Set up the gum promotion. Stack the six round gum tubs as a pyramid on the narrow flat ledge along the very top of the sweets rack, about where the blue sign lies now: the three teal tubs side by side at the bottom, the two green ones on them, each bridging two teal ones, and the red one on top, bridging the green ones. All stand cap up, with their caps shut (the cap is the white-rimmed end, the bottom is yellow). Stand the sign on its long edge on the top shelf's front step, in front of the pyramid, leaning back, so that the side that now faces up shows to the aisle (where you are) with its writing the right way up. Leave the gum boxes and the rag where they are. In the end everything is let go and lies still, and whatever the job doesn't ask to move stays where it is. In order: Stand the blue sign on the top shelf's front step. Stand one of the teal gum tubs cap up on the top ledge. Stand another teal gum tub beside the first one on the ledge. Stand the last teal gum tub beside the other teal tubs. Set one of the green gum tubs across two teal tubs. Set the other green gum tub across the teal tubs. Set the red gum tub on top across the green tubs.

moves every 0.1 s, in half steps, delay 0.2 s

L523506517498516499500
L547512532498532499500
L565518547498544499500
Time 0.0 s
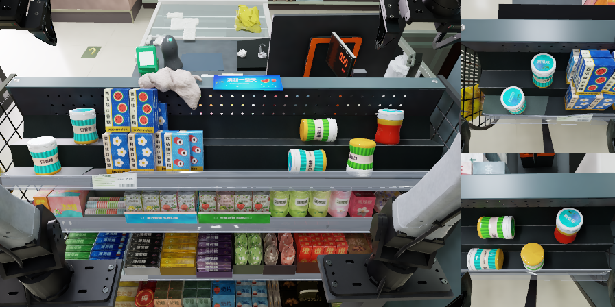C545 R575565384499590544600501500098 L413563380499588548600501502098

L577518552500552496500
L577514552502554495500
L578510551505554494500
L583508550507554494495
L587504550508556493495
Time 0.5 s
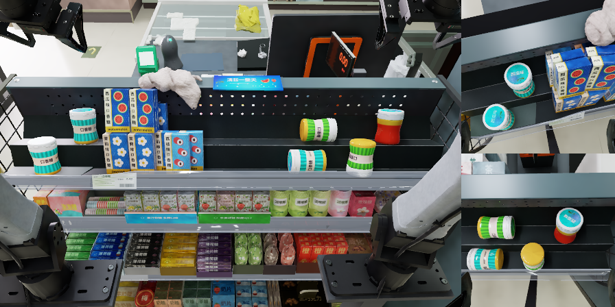C545 R575565384499590544600501500098 L424568388511590542597499476098

L567498537510542493500
L565500536508542493500
L570502534509544491500
L586508539509552491495
L593514542508556488495
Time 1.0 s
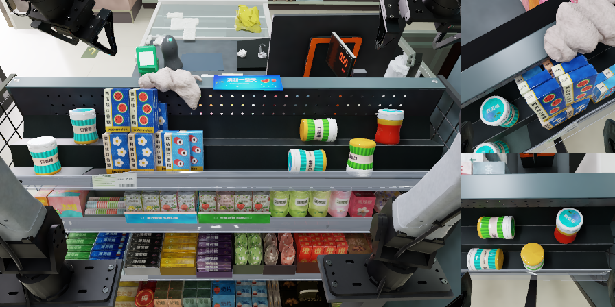C545 R575565384499590544600501500098 L437572395524590537587498450094

L568502529509542491500
L568500529509542489500
L575500527509546489500
L564498522507538490500
L573508524507540490500
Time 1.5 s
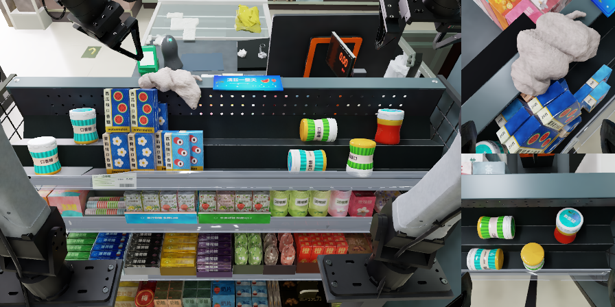C545 R575565384499590544600501500098 L450577402536588530570496429089

L576510521506542487500
L568502520508536488500
L575506518507540485500
L580510518507544485500
L570504516507538485500
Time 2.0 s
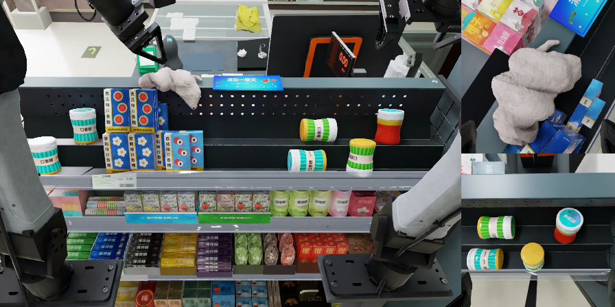C545 R575565384499590544600501500098 L462581406544587522552496415089

L575510514507542485500
L578512511505546485500
L588512513506548483500
L587516506503544484500
L574516496500538485500
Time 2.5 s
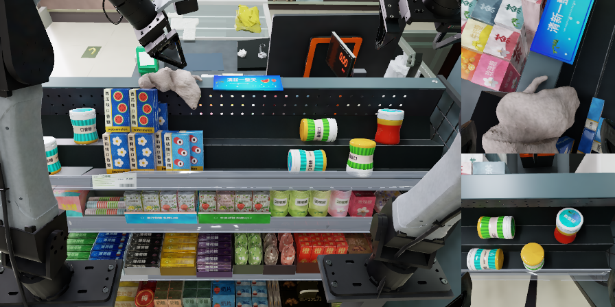C545 R575565384499590544600501500098 L474585411552584515530498405089

L558508493499530487500
L547502493499526487500
L541500492499522488500
L537502490496520489500
L535502490496518489500
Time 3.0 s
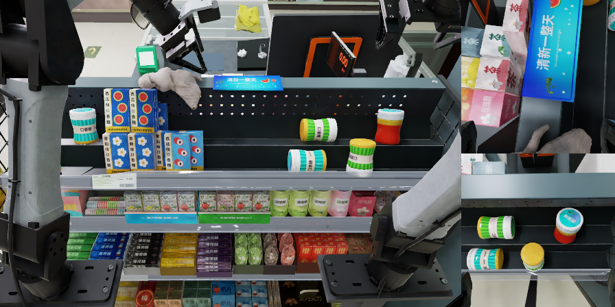C545 R575565384499590544600501500098 L485589414558581507512500401089

L532504488495516491500
L531504485493516490500
L530502487493516490500
L530502487493516490500
L524500487493512492500
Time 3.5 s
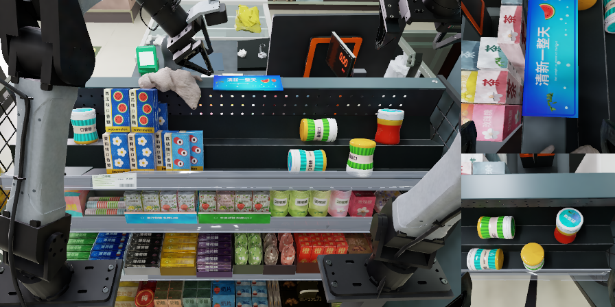C545 R575565384499590544600501500098 L489590415560580503504501400089

L518498484493510492500
L514496482493506492500
L512496483493506492500
L512496483493506492500
L512498483492506494500
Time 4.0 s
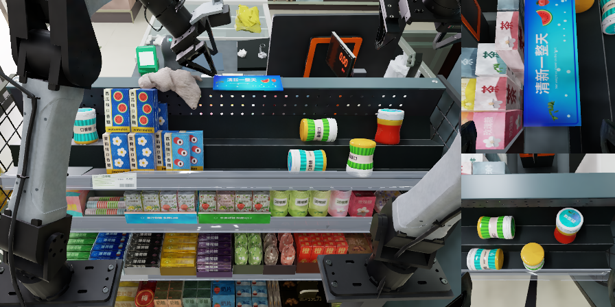C545 R575565384499590544600501500098 L491591415561579501500501400089

L510498487494504495500
L509498491495502496500
L504500495
hold
hold
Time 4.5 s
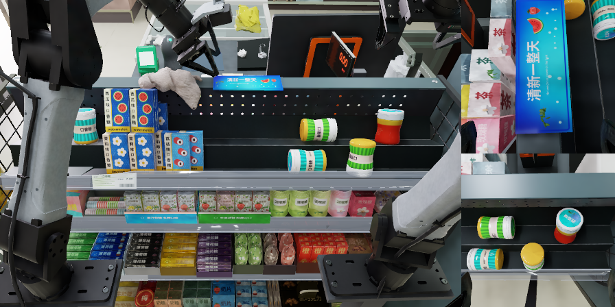C545 R575565384499590544600501500098 L493590413563578498498499400089

hold
hold
hold
hold
hold
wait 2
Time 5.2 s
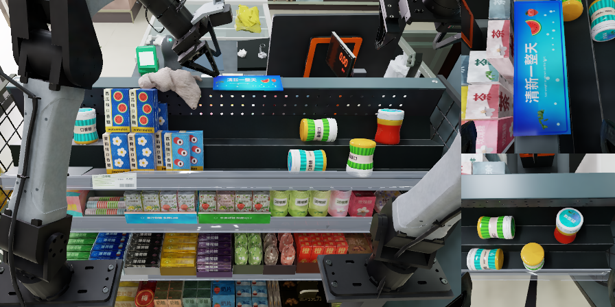C545 R575565384499590544600501500098 L493591413564577497498498400089

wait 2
L510506502501498498500
L521516503502498496500
L531524503501496494500
L542522504503496493500
L546516505506496492500
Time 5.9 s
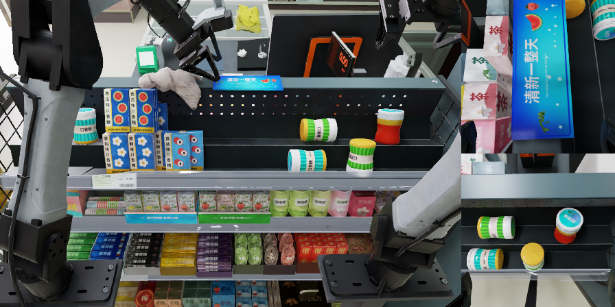C545 R575565384499590544600501500098 L494595413563577496498496400089

L545508507508498493500
L538502508510498493500
L526492510510498493500
L521498507506498496500
L519496506506498496500
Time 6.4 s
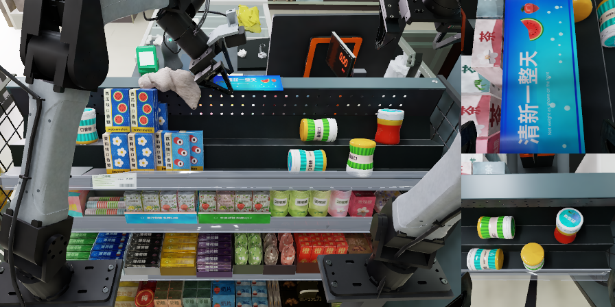C545 R575565384499590544600501500098 L501602412565576496499496400089

L520498505
L519504502
L519502502
L516504503
L515506505
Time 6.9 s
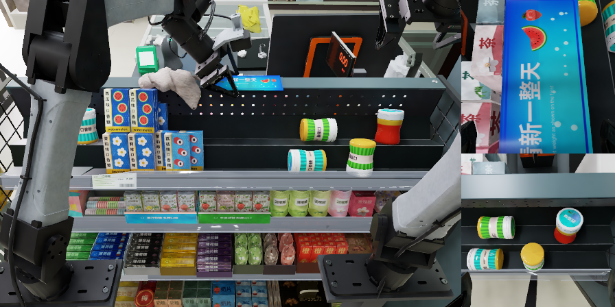C545 R575565384499590544600501500098 L504604413566575498499498400089

L511504505
L506502505
L505502504
L503504503
L503504503
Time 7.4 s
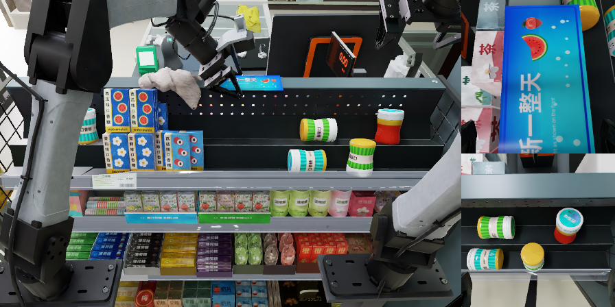C545 R575565384499590544600501500098 L506604413567575498499499400089

L504504502
L502504501
L502504501
L499504502
L498504504
L499502502
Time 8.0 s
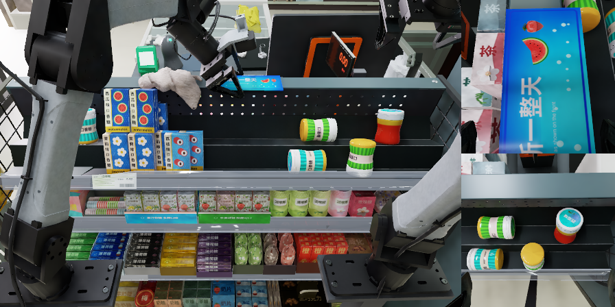C545 R575565384499590544600501500098 L506604413567575499499499400089

L499502502
R480508500499486506500 L499502502499498502493
R459518499500472515500 L499502502498500499493
R444524499499460522493 L500502500498500499486
R435522499499454526493 L500500500500500500486
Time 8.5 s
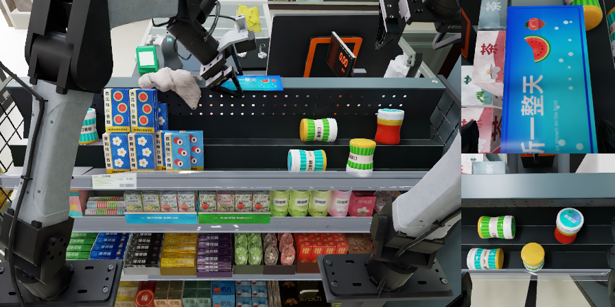C545 R575566384498590543600502502098 L506604413566575499500499400084

R431516502503450528486 L500496500500500500486
R428518500502448529486 L500494500500500500486
R426524499501448531486 L500494500500500500486
R426524499501448531486 L500496500500500500486
R426520499501446531486 L500494500500500500486
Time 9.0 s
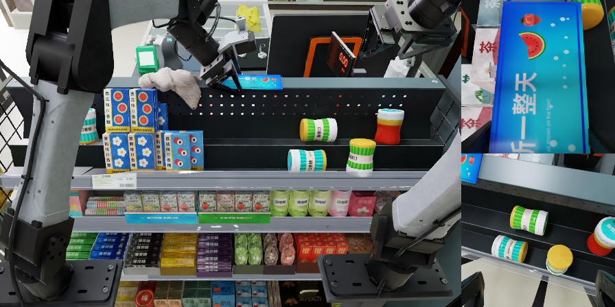C545 R565571384475589539595515526079 L506605413566575499500499400059

R422518498501446531486 L500494500501500498486
R418518496500446533486 L503472499503502499493
R419520490500446535486 L504450500505504498493
R422518489500446535486 L511450496520512496493
R422516487500446535486 L517468488529520493490
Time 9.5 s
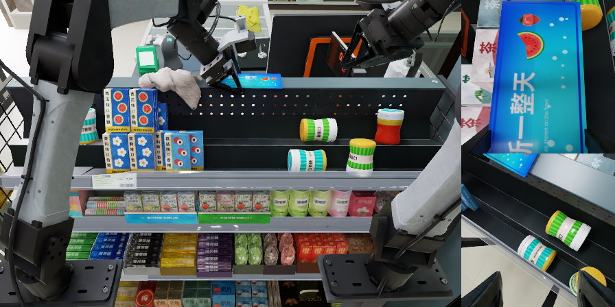C545 R554576385452583527580529552052 L506603413566575499500499400056

R421516484498446534486 L517490477538526493490
R420516482497448536492 L519480478548530491490
R440508482496462529500 L519460487559532487490
R460498482497478521500 L524456480559534485490
R476490480497488516500 L528456473560536483490
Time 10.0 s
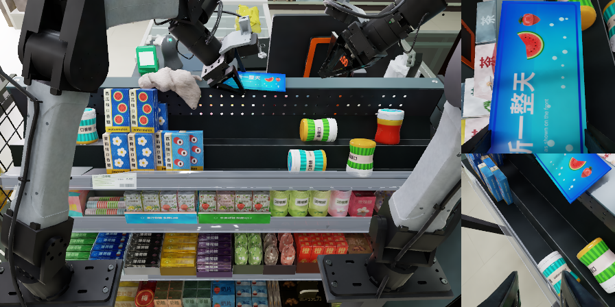C545 R542581386434575510556539573031 L508603412567574503490513401056

R480490480496492514500 L528456467560536483490
R482490481495494511500 L531456461560538483490
R484492482493496510500 L526454472563534482490
R486492483494496508500 L519454478563532482490
R491496487495498506500 L517454477563530482490
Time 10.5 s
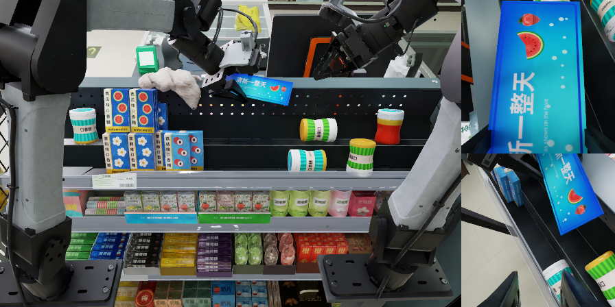C545 R540581386430571506549541577031 L511602405571569510473540412056

R494498493 L516454474565530483490
L514454469566530484490
L511454470565528483490
L510454474560526483490
L508456482553520484490
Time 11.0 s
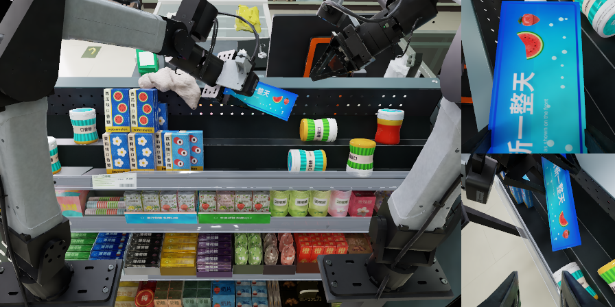C545 R538581384427569504546545577031 L512602398577561516462565434056

L507458484545516487490
L506460483541514488490
L504462482535514490490
L501466483535512490490
L502468481533512491490
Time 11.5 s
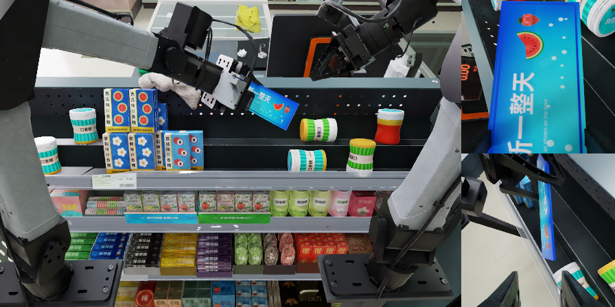C545 R538581384427569503546545577031 L513600394582554521459579454056

L501470483528510491490
L503468488521506492490
L501468494517504492490
L501472494514504493490
L500474496514504493490
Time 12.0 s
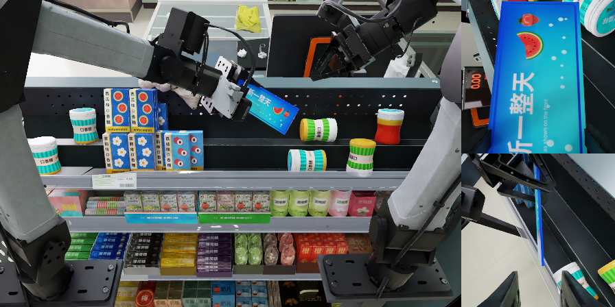C545 R538581384427569503546545577031 L513599392583550522459584464056

L499476493511502494490
L500478496509502495490
L502484496506502496490
L501494498
hold
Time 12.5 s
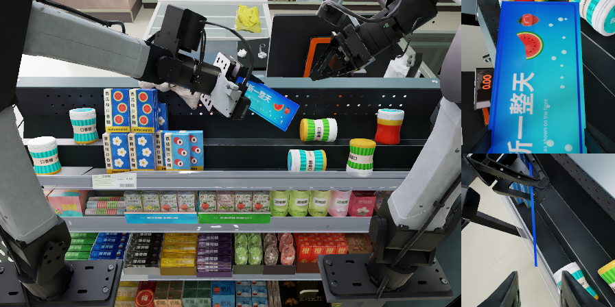C545 R538581384427569504546545577031 L513596391585547524461587469056

L499504497
hold
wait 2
R482510496502496501500
R461520494504492502500
R450530495504494502500
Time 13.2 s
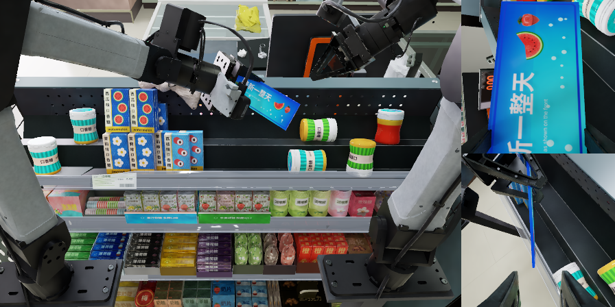C545 R538581384427569504546545577031 L513595391585546524461587471056

R451532502
R471520511
R476518515
R477518516
R475522511
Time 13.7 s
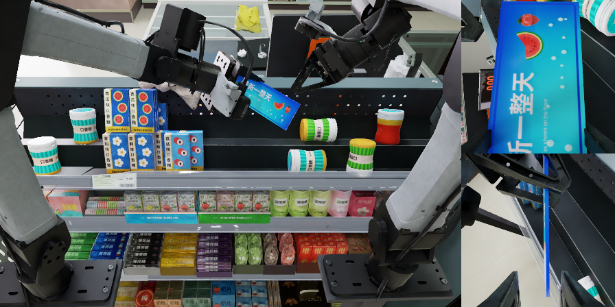C545 R529586381427569501543544579031 L513595391585546524461587471056

R482516510
R488512512
R489510510
R488512508
R487512505
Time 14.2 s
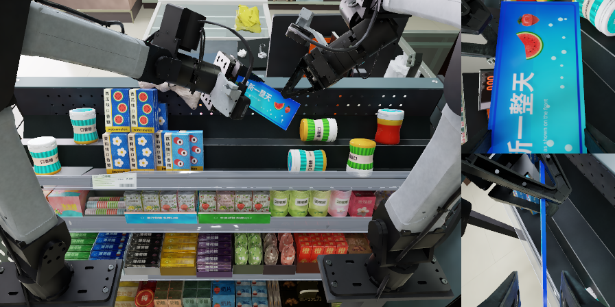C545 R525589382427568502543544579031 L513595391585546524461587471056

R489514506
R488514508
R492510507
R497506507
R501502507
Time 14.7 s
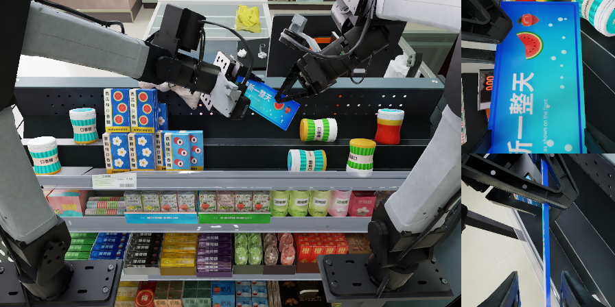C545 R523592382427568501543545578031 L513596391585546524461587470056

R502502505
R502502505
R501502503
hold
hold
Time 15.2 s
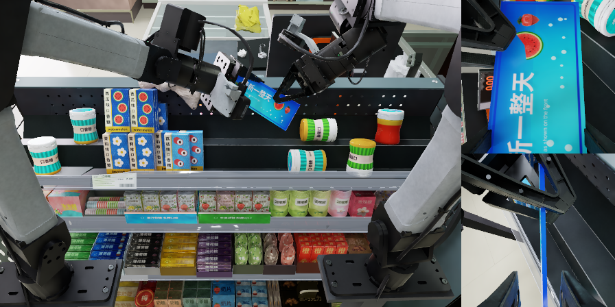C545 R522592383427568502544544578031 L513596391585547524461587470056

hold
hold
R498504499500498500494
R495510498500498500494
R495510498500498500490
R496506498500500500493
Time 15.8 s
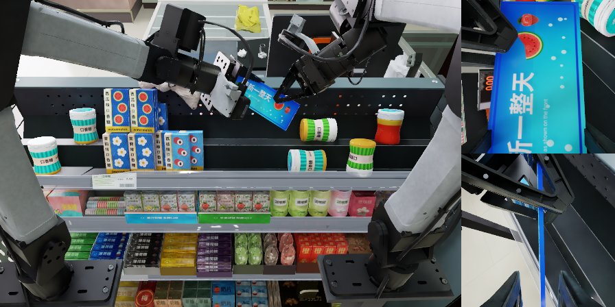C545 R522593383427568503544544578027 L513596391585547524461587470056

hold
hold
hold
hold
R500500500500500500493
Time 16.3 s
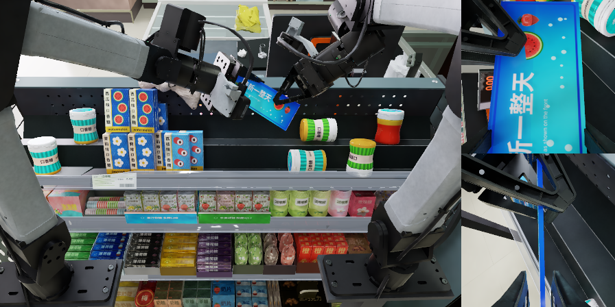C545 R522594383427568503544544579019 L513596391585547524461587470056

R499502497500500500493
R499502497500500500490
R500500500500498500492
R499498502500498500495
R498496499
R497496501
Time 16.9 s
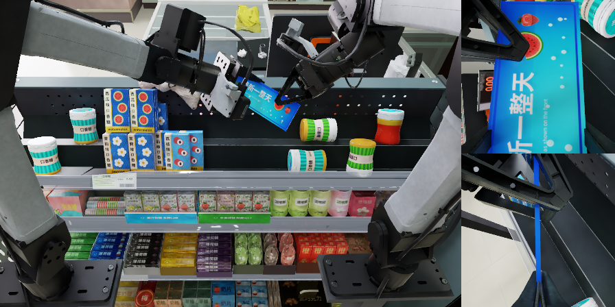C545 R522594383428569503545543578002 L513596391585547523461587470056

R497496501
R497496501
R497496501
R497496501
R497496501
R497498501
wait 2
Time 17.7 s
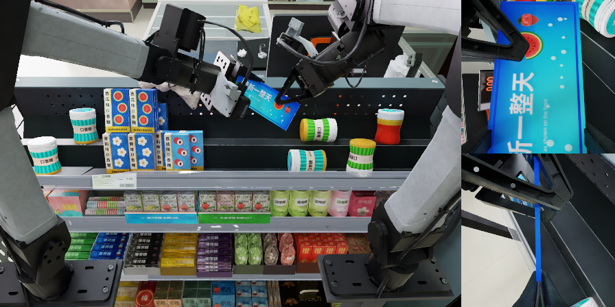C545 R522594383428569503544543579002 L513595391586546523461587470056

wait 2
L500502500500498500522
L500502500500498500522
L500500500500500500515
hold
R504504502497504497499
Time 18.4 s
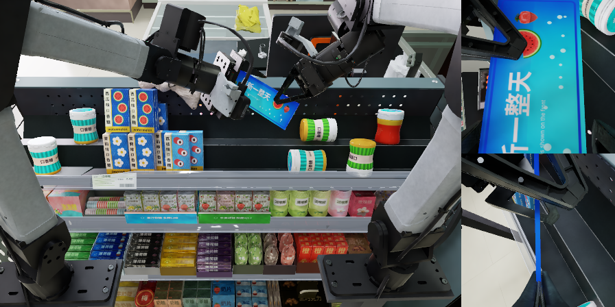C545 R522593382426568502542543580002 L513596391585547524461587470077

R504504502497504497499
R504504502497504497499
R504504502
R504504502 L480488491
R504504502 L456476485
R504504500 L436468482496498500500
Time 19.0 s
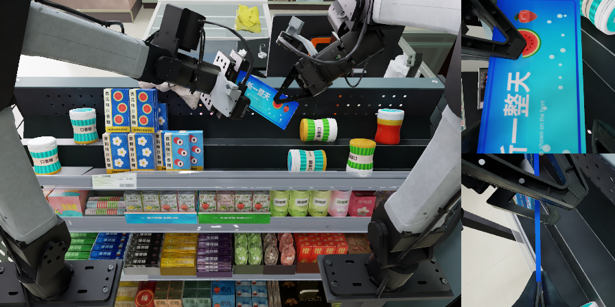C545 R522593382426567502542544579002 L513596391585547524461587470077

L422466483494494499500
L422476489482486501500
L422492489471478502500
L422500493462470502500
L417504494457466503500
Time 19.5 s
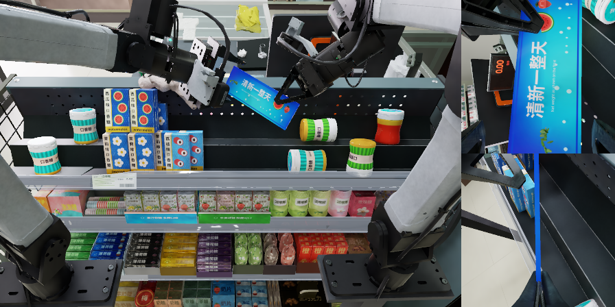C545 R522594383427568502543544579002 L501587391584545529464587467077

R493500501505488494499 L417506494456462500500
R487500501510476487499 L419510494456458500500
R482506501513464482499 L419510494456458500500
R484516497514458478499 L417512495456456500500
R489532491512456477499 L410512495454456499500
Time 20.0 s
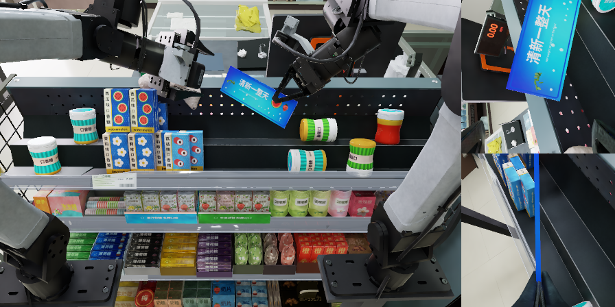C545 R520593383429571500540540583002 L487584391578551537476579443077

R491544487512454477499 L409508492457456498500
R493560486512452477499 L415504490460456495500
R492574488512452477499 L422500489463456494500
R496586489510458483499 L432498489468460494500
R499592493510466487499 L439498490470462493500
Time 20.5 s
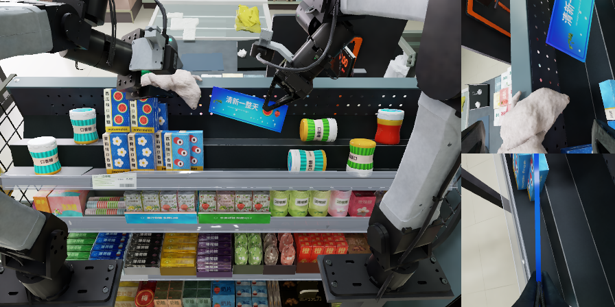C545 R516600383441580488520529594002 L470585391568559544496563422077

R502594495509472491499 L444498492474466495500
R502568495506480492499 L436496491472464494500
R500540500506488496499 L430494490470460493500
R500518500504492500499 L424494488468458492500
R502512495 L424496483469456491500
